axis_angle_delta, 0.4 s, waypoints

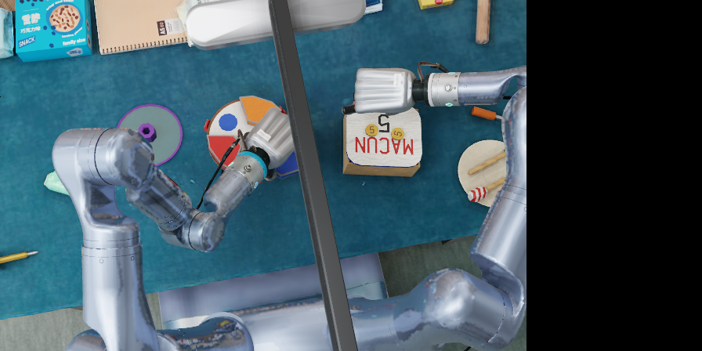R 406 -229 168, -1 0 -100, 15 99 0, 64, tips -12 91 132, -22 141 148, -29 85 92, -45 83 82, -60 78 70. L 329 -43 174, -14 -13 -98, 71 -70 -1, 56, tips -1 86 126, 15 131 146, 19 66 66, 34 65 59, 50 71 53. Camera -5 43 1221, 28 -4 -96, -15 -99 0

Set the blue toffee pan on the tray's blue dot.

right gripper: 7.1; thumb: 0.0 0.0 0.0; index: 0.0 -0.1 0.0
left position: 3.8 1.9 2.0; rotation: 0.09 0.02 1.00 23.5; gripper: 4.1; index: 0.0 0.1 0.0
